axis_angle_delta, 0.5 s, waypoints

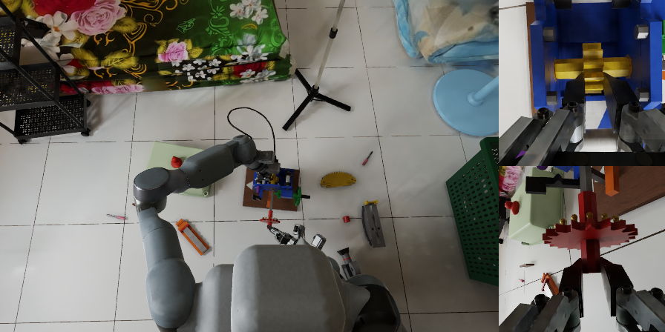R 258 -38 146, 58 61 -54, -5 -63 -77, 17. L 465 -45 163, -7 -39 -92, -99 13 2, 16. Camera 59 51 1515, 32 0 -95, 0 -100 0

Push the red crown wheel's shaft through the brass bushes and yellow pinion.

right position: 1.0 -0.1 0.1; rotation: 0.55 -0.58 -0.60 0.1; gripper: 0.3
left position: 0.0 0.0 0.0; rotation: -0.24 0.37 -0.90 0.1; gripper: 0.0
